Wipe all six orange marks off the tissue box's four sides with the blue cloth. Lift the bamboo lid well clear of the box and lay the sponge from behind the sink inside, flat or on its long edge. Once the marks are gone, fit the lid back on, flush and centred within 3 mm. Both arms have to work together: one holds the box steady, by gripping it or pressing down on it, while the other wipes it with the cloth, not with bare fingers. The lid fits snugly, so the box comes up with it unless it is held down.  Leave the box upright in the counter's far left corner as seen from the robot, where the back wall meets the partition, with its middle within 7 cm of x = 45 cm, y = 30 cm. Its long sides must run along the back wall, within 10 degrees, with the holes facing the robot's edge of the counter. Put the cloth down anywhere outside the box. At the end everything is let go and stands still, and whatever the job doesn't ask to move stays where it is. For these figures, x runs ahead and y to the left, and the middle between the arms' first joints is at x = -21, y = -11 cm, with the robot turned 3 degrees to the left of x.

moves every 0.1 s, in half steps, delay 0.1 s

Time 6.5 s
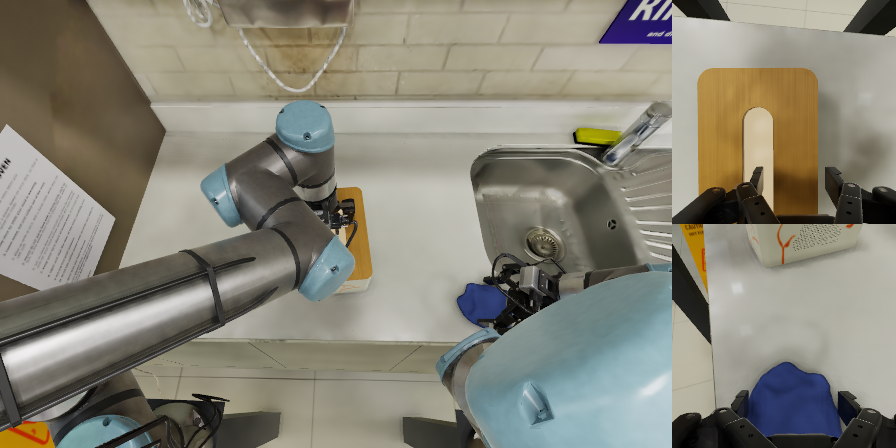C562 R572686301449584517532500595087 L487666334500600500400500492064

R488508504 L497516500
R490508502 L497514500
R491506504 L497512500
R492506503 L498510501
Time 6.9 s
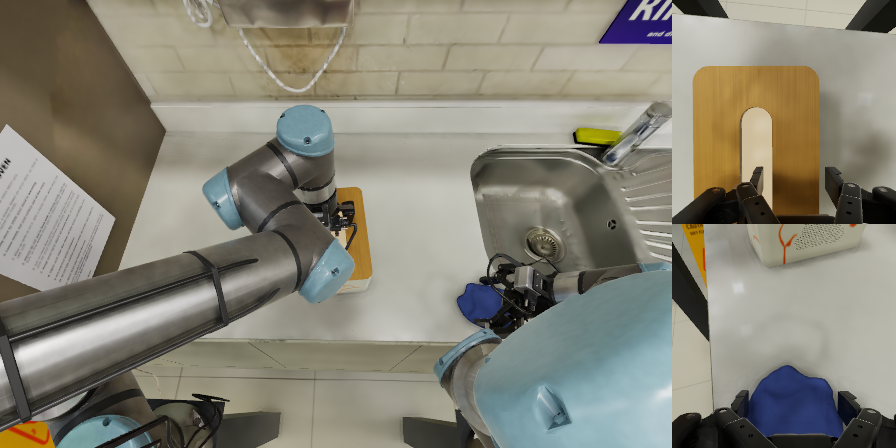C562 R570687302449584517531500595087 L487667334500600500400500492064

R495506503 L498508501
R497506502 L498504501
R498506501 L497504500
R498508501 L499502498
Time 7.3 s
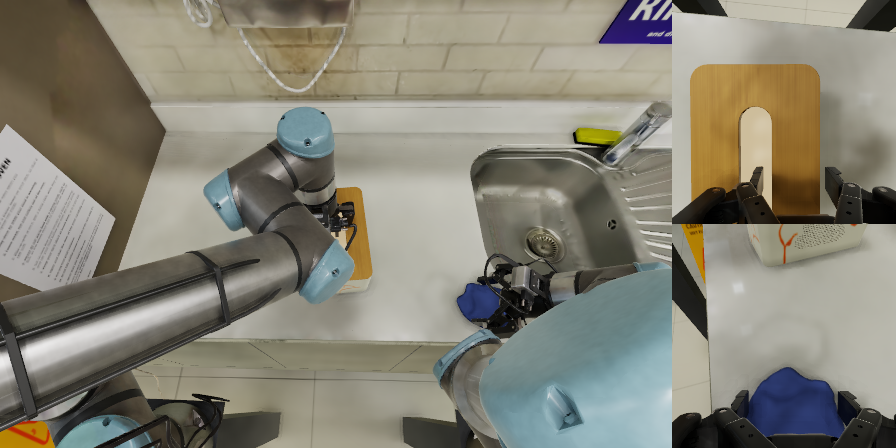C562 R570688302449584517531500595087 L487668335500600500400500492064

R498508501
R498508501
R498508501
R498506501
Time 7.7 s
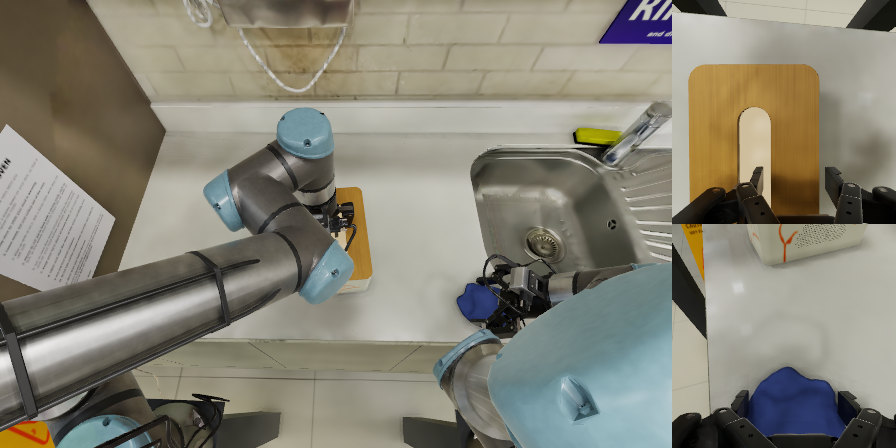C562 R569689302449584517531500595087 L487668334500600500400500492064

R498506501
R498506501
R498508501
R498508501
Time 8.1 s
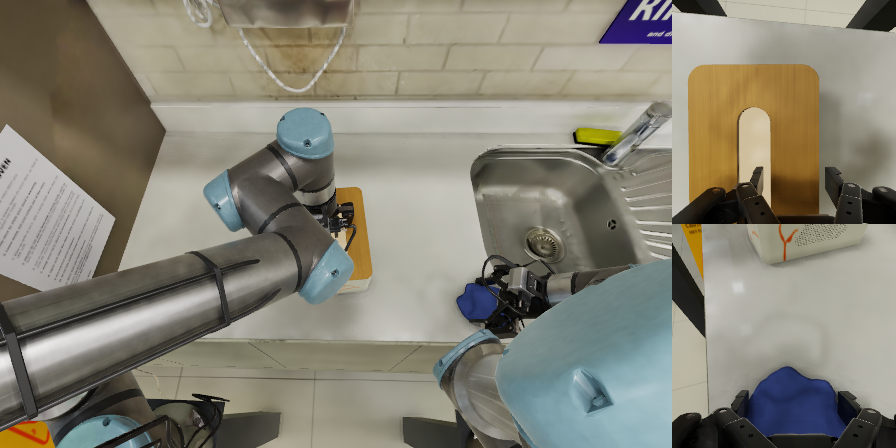C562 R569689302449584517531500595087 L487669334500600500400500492064

R500506500
R500504500
hold
hold
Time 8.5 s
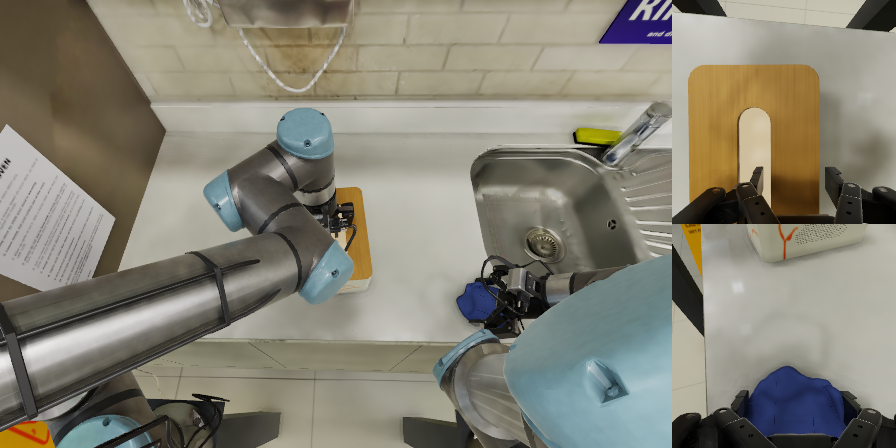C562 R569690302449584517531500595088 L487669334500600500400500492064

hold
hold
R500500500 L500500500500500500488
R500498500 L500500500500500500488
R500496500501500502495 L500500500500500500466
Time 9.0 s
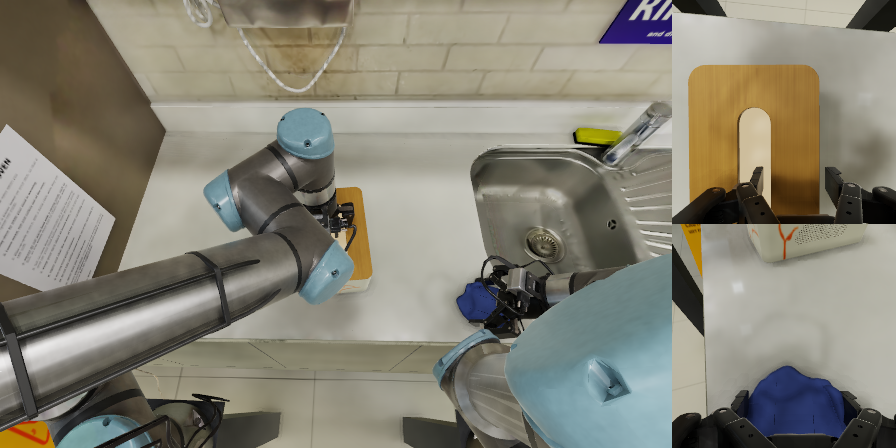C562 R569690302449584517531500595088 L487669334500600500400500492064

R500496500501500502495 L500500500500500500466
R501496502501500502492 L500500500500500500460
R501496502 L500500500500500500460
R501496502500500500491 L500498500500500500460
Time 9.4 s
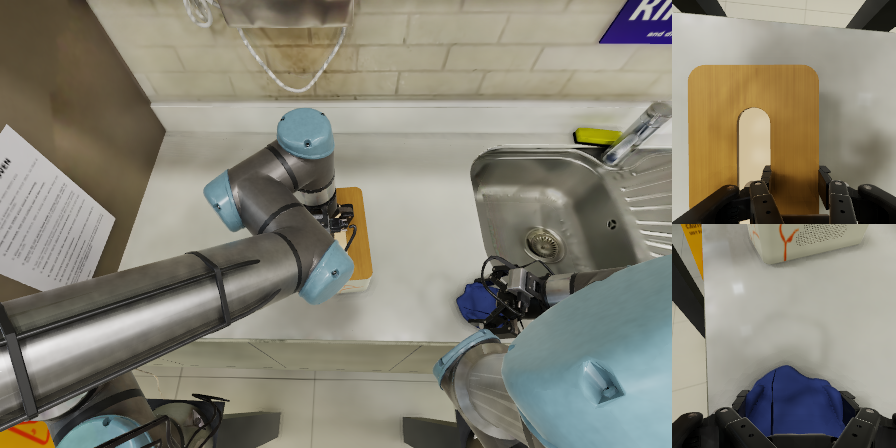C562 R569690302448584517531500595084 L487669334500600500400500492047

R503496500500500500495 L500498500500500500460
R503496500500500500493 L492498503500516500460
R503496500500500500494 L485498503500530500490
R503496500500500500492 L479498505500546500490
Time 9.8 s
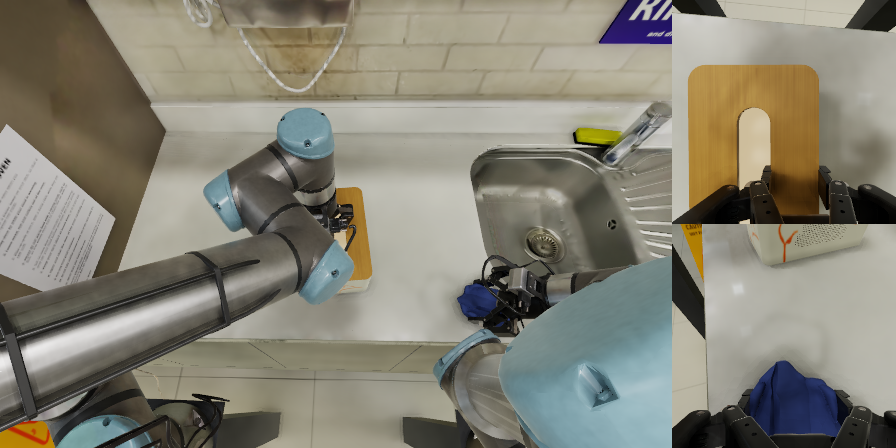C562 R569689302448584517531500595078 L487668334500600500400500494047

R501496502500500500494 L475498506500556500490
R501496502500500500491 L471500504500560500490
R500496500500500500493 L471500504500564500490
R500496500500500500491 L469500505500564500490
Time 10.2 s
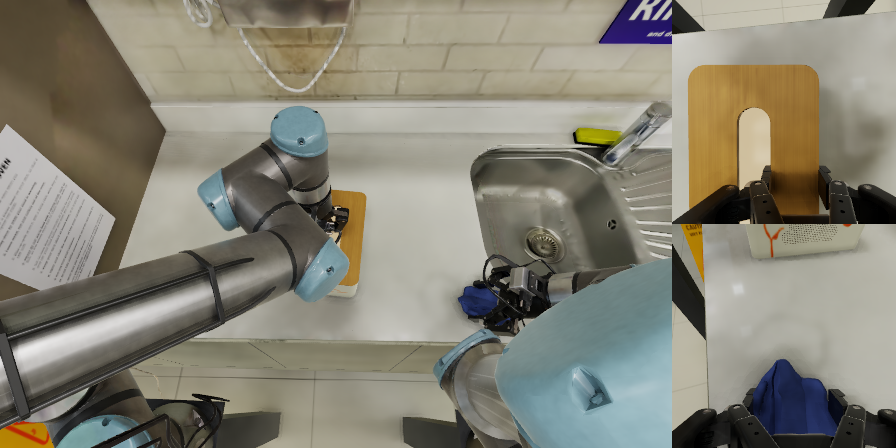C562 R569689302448584517531500595071 L484668335500600500401500515047

R500496500500500500492 L469500505500566500490
R500496500500500500490 L469500505500566500490
R500498500500500500492 L469500505500566500490
R500498500500500500489 L469500505500566500490
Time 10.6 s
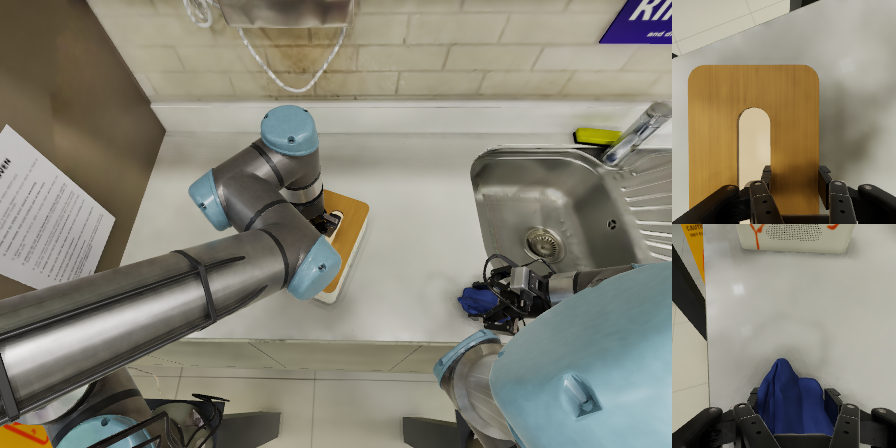C562 R569688302448584517531500595064 L481668335500600500409500541047

R500498500500500500491 L469500505500566500490
R500498500500500500487 L469500505500566500490
R500496500500500500489 L469500505500566500490
R500496500500500500484 L469500505500564500490
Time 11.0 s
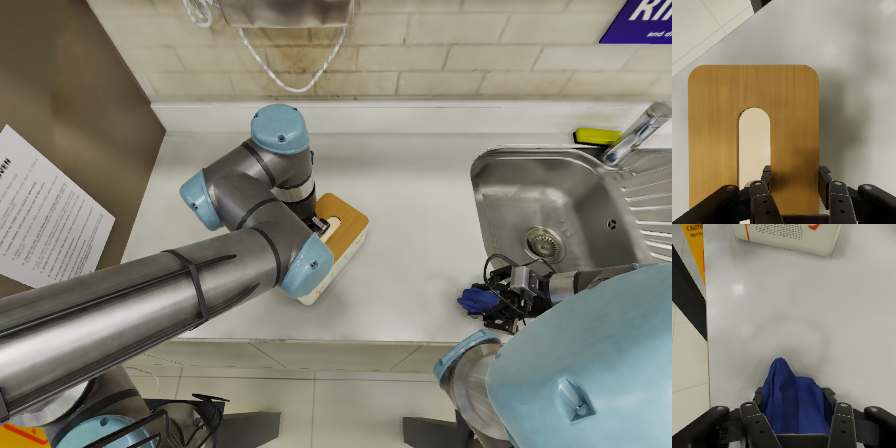C562 R569688302448584517531500595056 L477668336500600500424500565047

R500496500500500500487 L469500505500564500490
R500498500500500500481 L469500505500564500490
R500498500500500500485 L469500505500566500490
R500500500500500500474 L469500505500566500490
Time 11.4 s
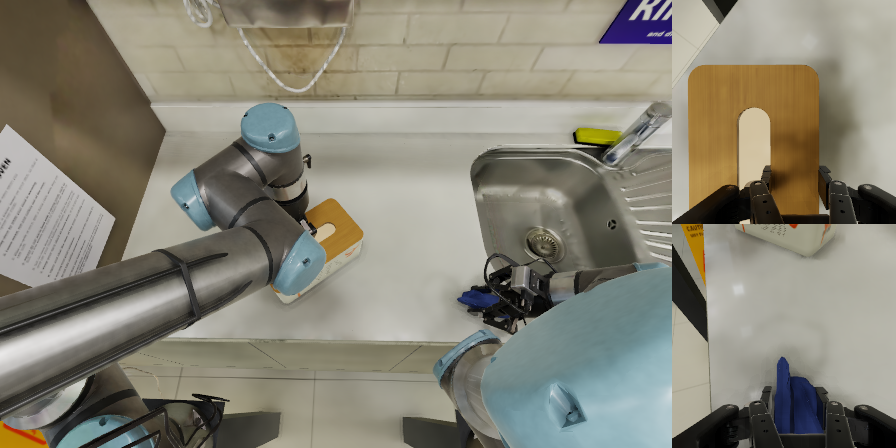C562 R569687302448584517531500595043 L474668336500600500444500583047

R500500500500500500478 L469500505500566500490
R500500500500500500462 L469502505500566500490
R500500500500500500467 L469502505500566500490
R500500500500500500471 L469502505500564500490
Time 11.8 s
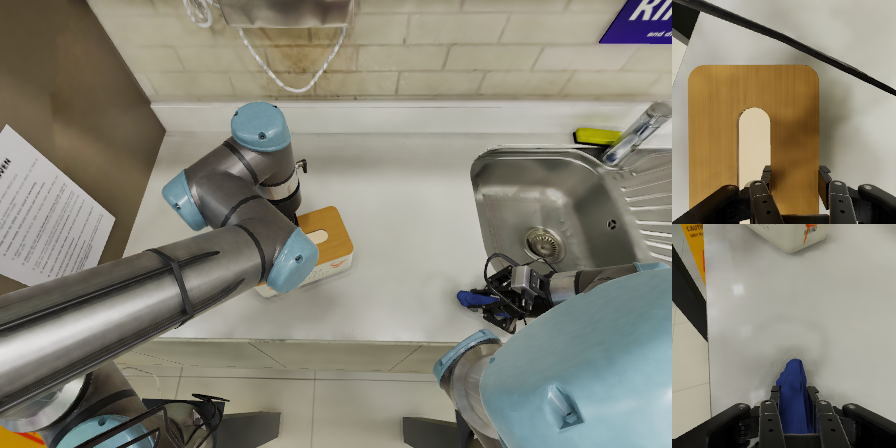C562 R569687302448584517531500595029 L470668337500600500469500595047

R500500500500500500471 L471500504500562500490
R500500500500500500472 L476500504500550500490
R500496500 L484502502500534500490
R500492500 L488504501500520500490
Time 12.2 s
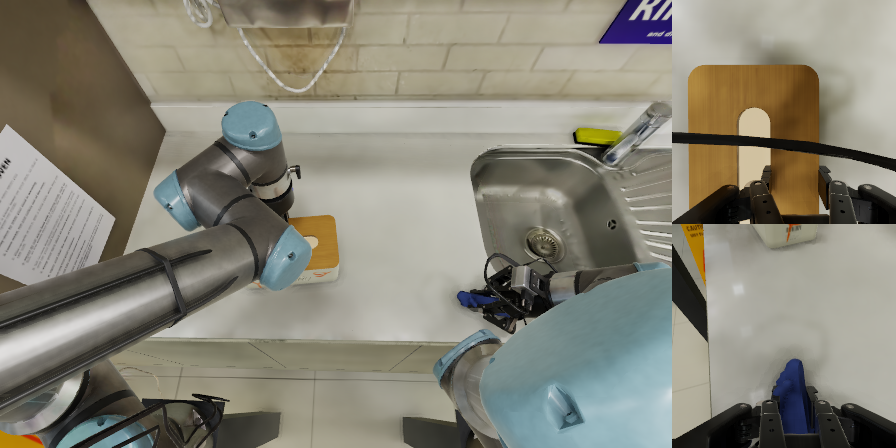C562 R569687302448584517531500595028 L467668337500600500493500600047

R500488500 L493506500500510500490
R501484502 L496504501
R501484502
R501484502
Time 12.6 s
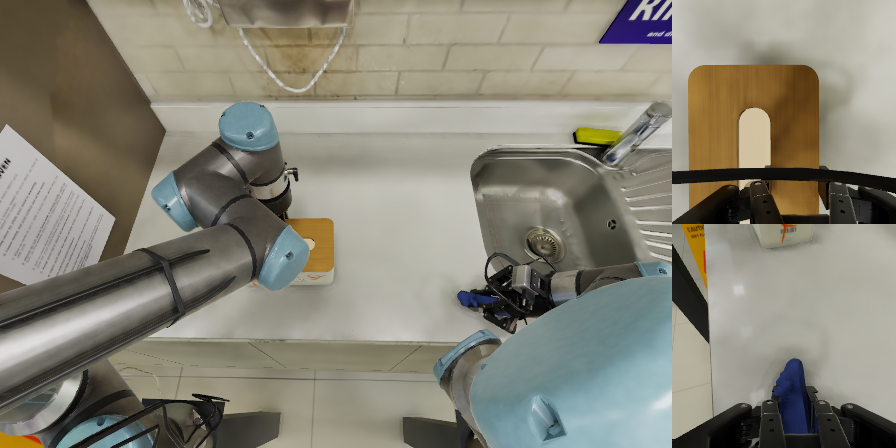C562 R569686302448584517531500595027 L466668337500600500500500600047

R501484502
R501486502
R500488500
R500490500
